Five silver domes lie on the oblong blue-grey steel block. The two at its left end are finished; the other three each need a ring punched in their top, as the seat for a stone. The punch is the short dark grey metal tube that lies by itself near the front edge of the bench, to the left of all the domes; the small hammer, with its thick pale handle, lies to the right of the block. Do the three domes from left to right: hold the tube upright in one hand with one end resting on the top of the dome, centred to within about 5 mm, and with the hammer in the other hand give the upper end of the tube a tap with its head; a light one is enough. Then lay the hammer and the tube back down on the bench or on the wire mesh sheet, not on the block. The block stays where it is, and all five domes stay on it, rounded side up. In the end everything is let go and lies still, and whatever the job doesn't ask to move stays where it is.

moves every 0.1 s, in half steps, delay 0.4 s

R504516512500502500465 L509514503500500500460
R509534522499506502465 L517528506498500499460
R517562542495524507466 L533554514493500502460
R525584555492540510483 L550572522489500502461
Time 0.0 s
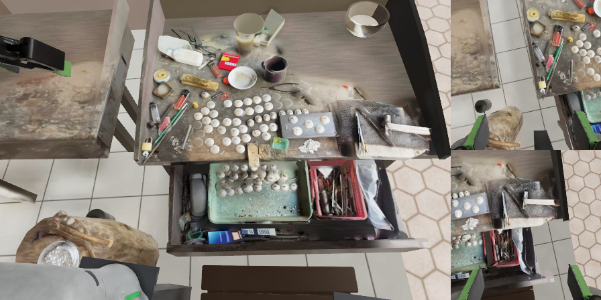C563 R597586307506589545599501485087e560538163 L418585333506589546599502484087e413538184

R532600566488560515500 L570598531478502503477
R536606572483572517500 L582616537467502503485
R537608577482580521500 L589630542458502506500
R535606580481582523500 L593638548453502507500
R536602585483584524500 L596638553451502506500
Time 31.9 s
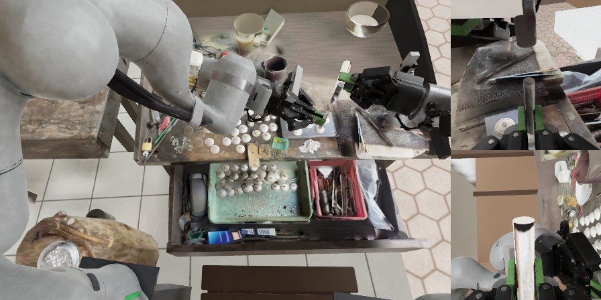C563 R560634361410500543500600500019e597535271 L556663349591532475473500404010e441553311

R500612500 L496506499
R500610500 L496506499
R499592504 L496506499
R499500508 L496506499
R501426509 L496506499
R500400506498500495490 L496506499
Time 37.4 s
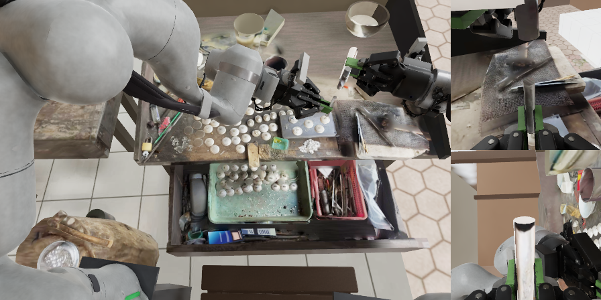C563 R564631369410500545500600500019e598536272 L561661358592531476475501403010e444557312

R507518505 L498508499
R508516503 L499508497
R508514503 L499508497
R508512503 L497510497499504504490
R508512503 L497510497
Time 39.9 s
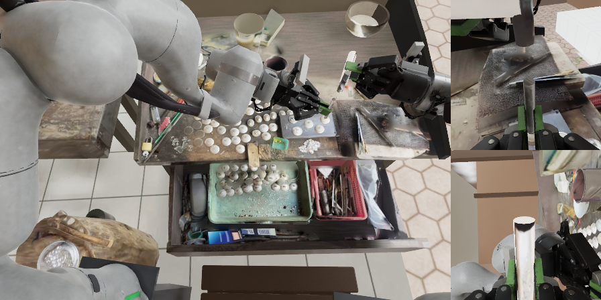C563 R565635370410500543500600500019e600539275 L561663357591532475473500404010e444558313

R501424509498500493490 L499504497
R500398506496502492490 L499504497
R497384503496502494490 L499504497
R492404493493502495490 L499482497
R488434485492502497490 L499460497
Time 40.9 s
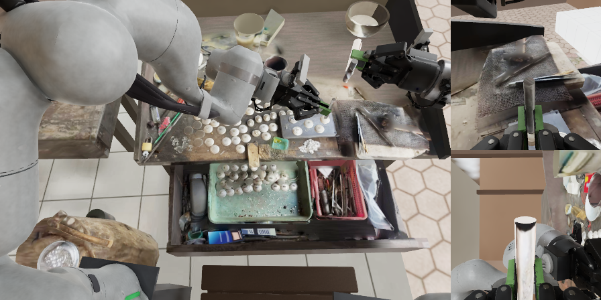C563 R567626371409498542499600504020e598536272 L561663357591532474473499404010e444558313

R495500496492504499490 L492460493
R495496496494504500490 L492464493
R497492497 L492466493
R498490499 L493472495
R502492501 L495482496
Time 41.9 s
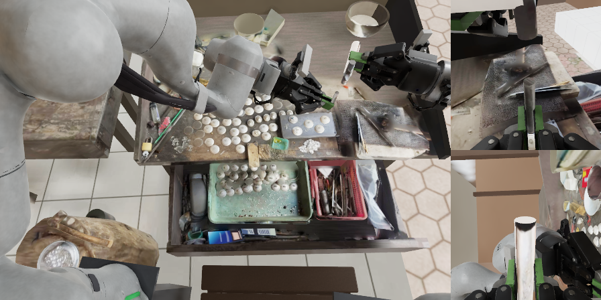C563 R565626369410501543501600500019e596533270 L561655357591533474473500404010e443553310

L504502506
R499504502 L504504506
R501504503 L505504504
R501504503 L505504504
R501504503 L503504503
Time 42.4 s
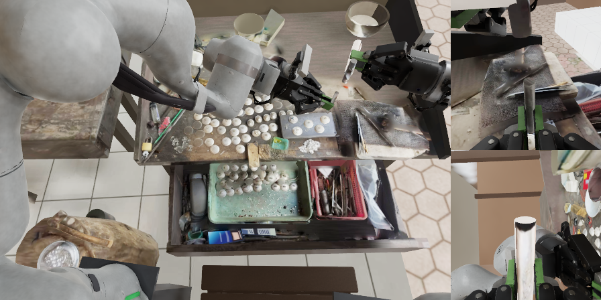C563 R565625369410500544500600500019e596533269 L560655357591533474473499404010e442552310

R501504503 L503504503
R501504503 L503504503
R501504503 L503504503
L505502504
L505502504
L503500503
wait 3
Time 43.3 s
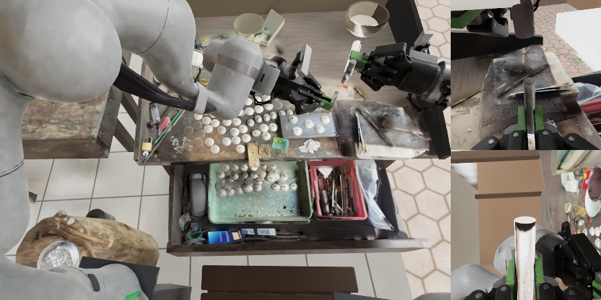C563 R565626369410500544499600499020e597533270 L561655357591533475474499404010e442553310

hold
hold
hold
hold
hold
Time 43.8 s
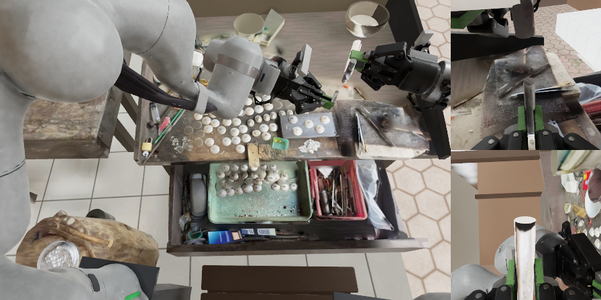C563 R565626370410500544500600500020e597533270 L561655357591532475473500404010e442553310

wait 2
R509484493 L485486501
R519472488 L472470501
R550464471497500497490 L436454501498496506490
R577460457493502495490 L401438497494494511490
R592472443475512487490 L365442486484480528490
R596486438457524478490 L337452475473468546490
R579498437442534471490 L330470464467458558490
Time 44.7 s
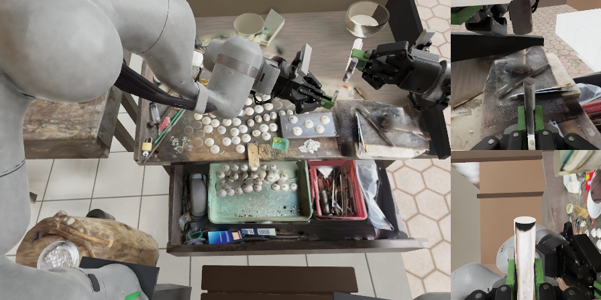C563 R567624370410498544498600501019e597533268 L560654358592532475474500404010e441550309

R562504433435538469490 L331482457466452566490
R550508431433540468490 L336490453465450568490
R546510429433540468490 L338496454465452570490
R547516432433542468490 L337500457465452570490
R549520434433542468490 L339500463465450568490
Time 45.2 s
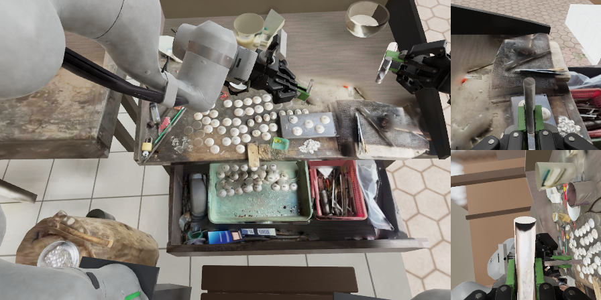C563 R587625365419517555507598480019e595527260 L538648360587547485493482402010e435537299

R552524438435542469490 L340500467466448566490
R552526442437542469490 L342498468469448565490
R551532446439544468490 L343498470469448565490
R550534450439544468490 L347496472471448564490
R544540454441544469490 L349494470469448563490
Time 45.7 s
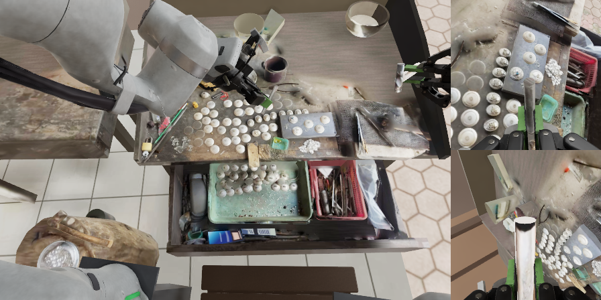C563 R597630358438552559514581443019e585518247 L515649356567574492528465411010e433524283

R542542458442544467490 L353492467470448561490
R539546463444546467490 L353494467470448561490
R536550470444546466490 L354498470470448561490
R531560479446544466490 L363518473469448563490
R527570488446544466490 L371536480469448563490
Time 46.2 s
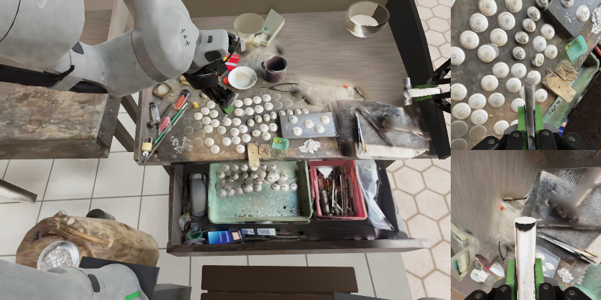C563 R607640350465584542508547412019e580515243 L489651353534593489567467433010e430519274

R523586502457538472490 L404572490475458553490
R521598514467530478490 L434608500478466543490
R520594516481518487490 L464616506486478529490
R520582516491510490490 L480608508491488520490
R519556517498506493490 L486578514499494515490
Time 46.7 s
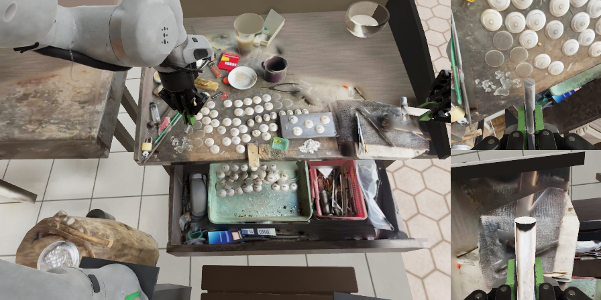C563 R612653342493599508486507401019e581518249 L462655346501596473594489467010e429520276

R517534517501504492490 L488550517503496510490
R514514515503504492490 L488526517506498508490
R510504514503502491490 L486514514506498508490
R510498514503502491490 L486510514506498508490
R509498512503502492490 L487510512506498508490
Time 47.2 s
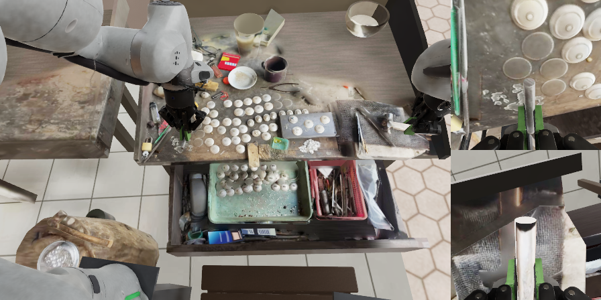C563 R613670342496600499479498402019e585524262 L459674345495593464597496475010e432527289

R509498512503502492490 L487510512506498508490
R511500512503502492490 L487512512506498508490
R511500512503502492490 L487510512506498508490
R511502512503502492490 L487510512506498508490
R511502512503502492490 L487508512506498508490
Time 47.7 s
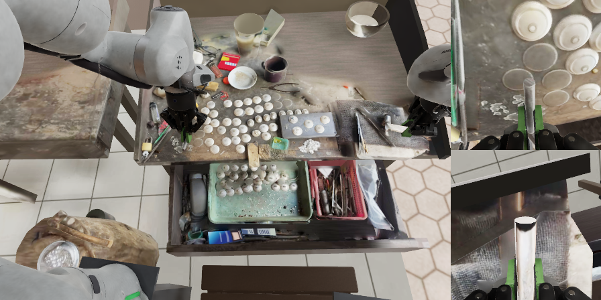C563 R613671342497600498479498402019e585526264 L459675345495593464597496475010e433529291

R511502512503502492490 L487506512506498508490
R511502512503502492490 L487504512506498508490
R511502512503502492490 L487504512506498508490
R507500509502502494490 L490504511506498506490
R504498506 L494504506
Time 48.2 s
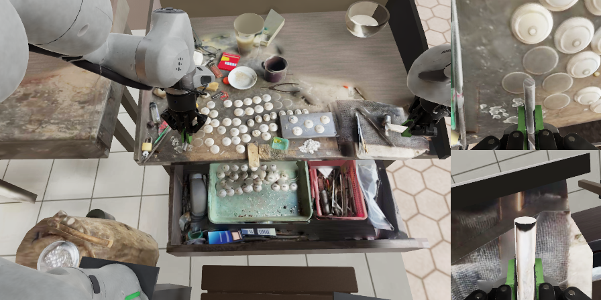C563 R613671342497600498479498402019e585526264 L459676345495593464597496475010e433529292

R503498503 L495502502
hold
hold
hold
hold
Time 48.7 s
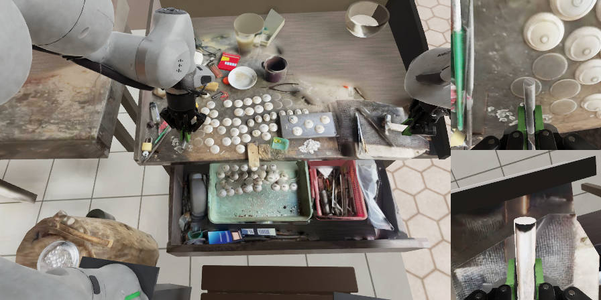C563 R615672344500600499478499403019e585526265 L458677347492594467597500476010e434529292

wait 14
R498494499500500500529 L501496498500500500522
R498492499500500500529 L501496498500500500522
R499490497500500500529 L501492498500500500522
R499488497500500500520 L501490498500500500511
R498470495500500500507 L501480498
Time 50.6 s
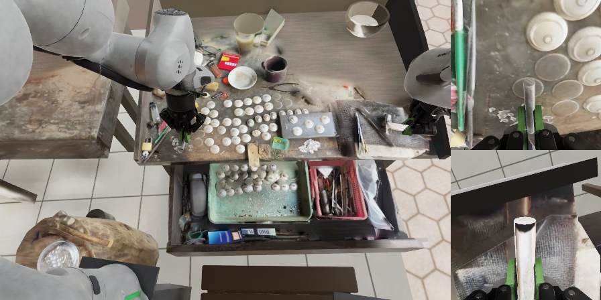C563 R615672344500600500478500403019e585526265 L457677347492594467597500476010e434529292

R498450493 L501470498
R492414493 L501454498
R488382492 L500440494
R458356494 L499424491
R429340496 L498412489
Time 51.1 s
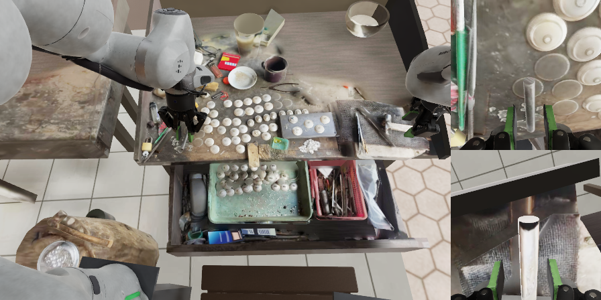C563 R615669345500600501478501403048e584524262 L458676348492594467597500476031e433529291

R383358501 L498400489
R352380505 L498392489
R332412507 L500394489
R326434507 L501398490
R344450504 L501414492
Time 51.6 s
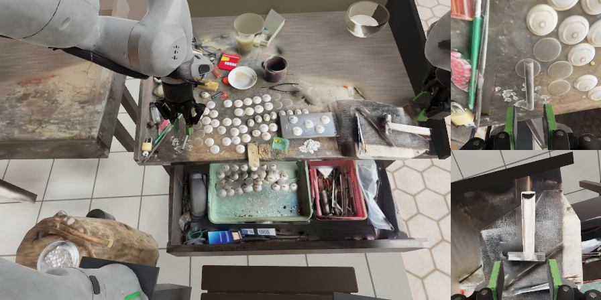C563 R608645346500600500477500403048e578518251 L458665348492594468597500476031e432524285

R363458505 L503426492
R399466505 L504442495
R424470505 L505452498
R457482502 L506468500
R479490499 L506478500
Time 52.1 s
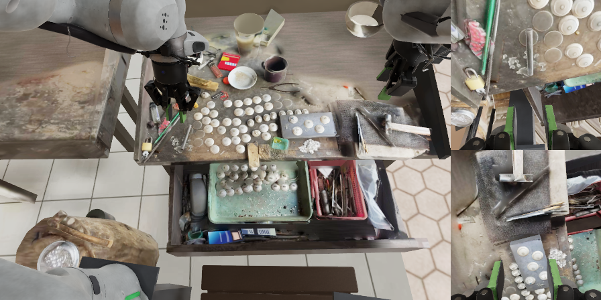C563 R579631349500600501477501403048e571514241 L457649348491594468597501476031e429519276

R492496497 L506486500
R495498496 L506488500
R495498496 L506488500
R494498498 L506490500
R494498498 L506490500
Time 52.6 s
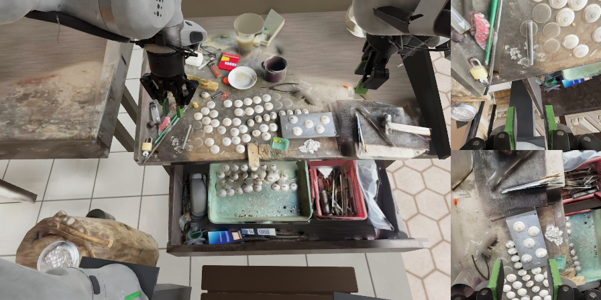C563 R568627350500600501477501403048e569514239 L457643347491595469597501476031e428518272

R496500501 L506494500
R496500501 L506500500
R496500501 L506502500
L506504500
L504504499
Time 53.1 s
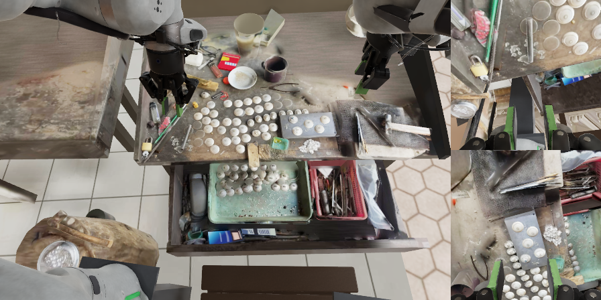C563 R568626350500600500477500403048e569514239 L457642347491594468597501476031e428518272

L504504501
L502504501
L502504501
L499504502
L499504502
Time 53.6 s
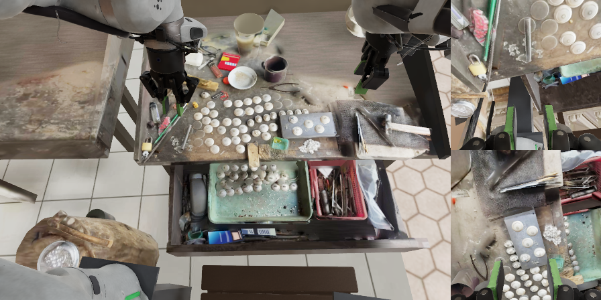C563 R567626350500600500478500403048e569514239 L457641347492594467597500476031e428518272

L499504502
L501504503
hold
hold
hold
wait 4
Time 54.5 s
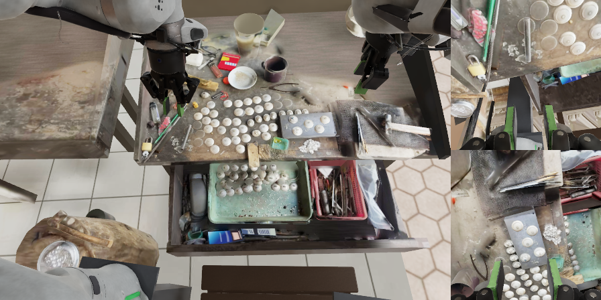C563 R567626350500600500478500403048e569514239 L457642347492594467597500477031e428518272

hold
hold
hold
hold
hold
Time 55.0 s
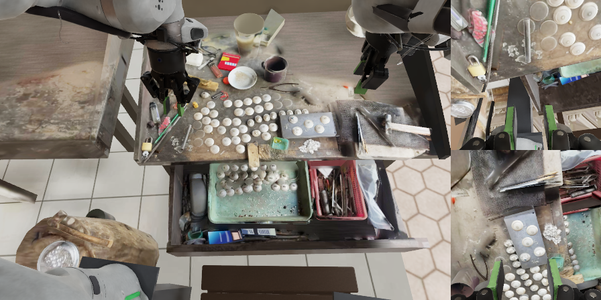C563 R567626350500600500477500403048e569514239 L458642347492594467597500477031e428518273

hold
hold
hold
hold
hold
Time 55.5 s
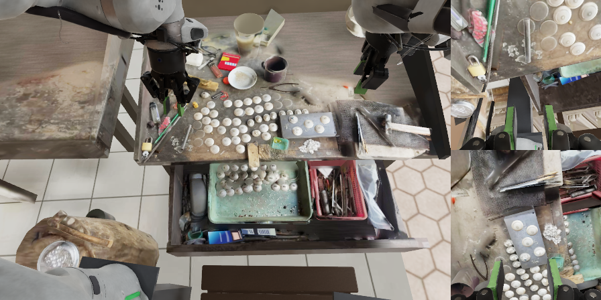C563 R567626350500600500477500403048e569514239 L458642347492594467597500477031e428518273

done
